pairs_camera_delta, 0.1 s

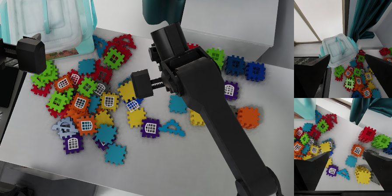R 50 -56 690, -12 -11 99, 96 -25 9, 86. L -266 -132 555, 18 -58 80, 97 23 -5, 86. Camera 785, 0 -25 -97

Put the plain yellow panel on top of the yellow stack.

R: position x=-65 y=+24 z=+39 rotation rx=-5.0 ry=+1.0 rz=-5.8
